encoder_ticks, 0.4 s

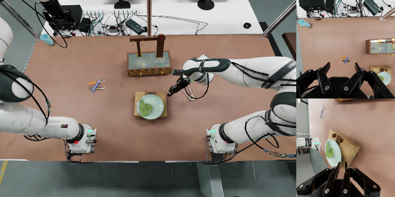R joints 23 -2 17 -146 61 132 -37, 268 -143 143, -32 55 -77, 37 -68 -64, 22. L joints -2 1 -3 -88 1 91 -4, 567 495 471, 6 2 -100, -2 -100 -2, 88. Camera -110 8 1027, 37 1 -93, 0 -100 -1
2305,2024,2236,382,2745,3554,1622,22,2027,2058,2013,1044,2061,3087,2002,88

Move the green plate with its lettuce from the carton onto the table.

2322,2079,2253,408,2799,3574,1574,22,2027,2058,2013,1044,2061,3087,2002,88
